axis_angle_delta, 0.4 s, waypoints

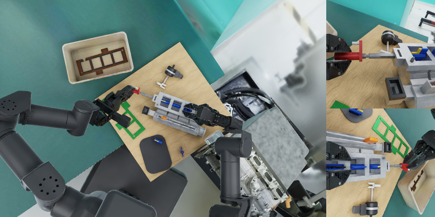R 463 -23 138, -12 69 -71, 98 18 0, 18. L 414 238 96, 71 -22 -66, -70 -12 -71, 16. Camera 356 33 1532, 4 3 -100, 50 -87 0

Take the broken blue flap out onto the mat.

right position: -0.1 0.0 -1.8; rotation: 0.69 0.72 0.02 0.6; gripper: 1.9
left position: 0.0 0.0 0.0; rotation: -0.89 -0.11 -0.43 0.1; gripper: 0.0
